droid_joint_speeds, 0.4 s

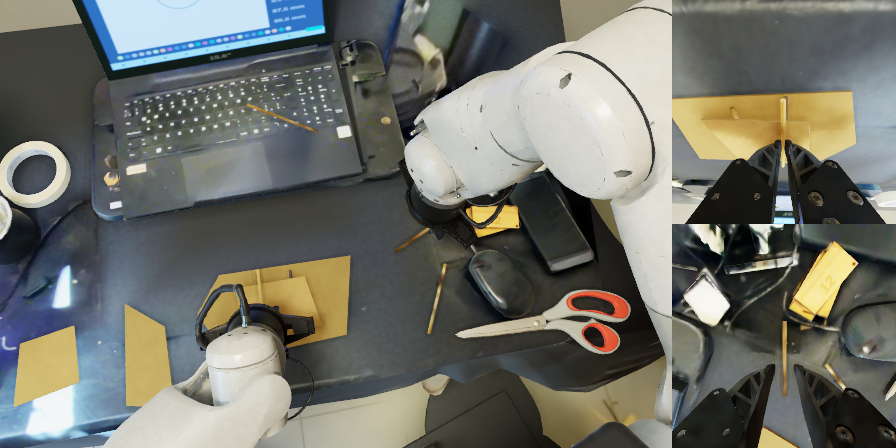R joints -144 91 89 -106 -93 2 -20, 363 -191 34, 0 0 -100, -100 -6 0, 25. L joints 17 -39 18 -119 70 -19 -51, 382 73 23, 45 -20 -87, 40 92 -1, 3. Camera 157 90 965, 28 -17 -94, -53 -85 0

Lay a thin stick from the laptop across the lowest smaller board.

[-0.01, 0.00, -0.01, 0.01, 0.00, 0.00, 0.00, 0.76, 0.01, 0.00, 0.00, -0.01, 0.00, 0.03, -0.02, 0.81]
